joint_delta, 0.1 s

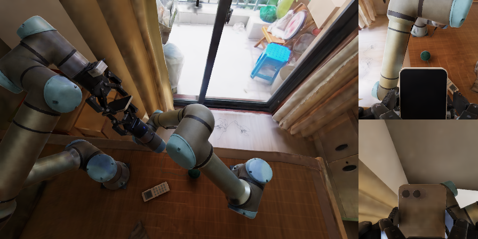R joints 150 -41 91 -285 -86 18, 187 274 780, 21 53 82, -97 22 11, 72. L joints 60 -128 103 -72 -124 -110, 180 234 815, -20 -54 -82, -97 22 9, 88. Camera -163 21 1349, 47 -1 -88, 1 -100 2

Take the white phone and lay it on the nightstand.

R500498495504500500460
